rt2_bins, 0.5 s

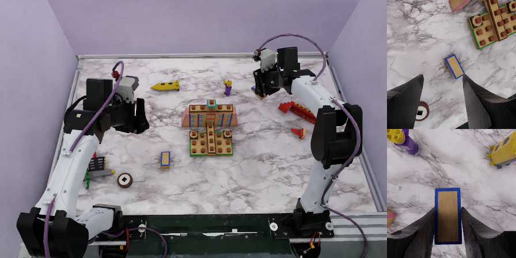R 492 -215 102, 59 34 -73, 50 -86 0, 31. L 279 211 209, 57 -44 -70, -37 -89 26, 49. Camera -166 52 944, 50 -1 -87, -1 -100 0

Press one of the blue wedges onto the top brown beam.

0 89 148 180 127 130 155 255 128 128 128 128 128 128 108
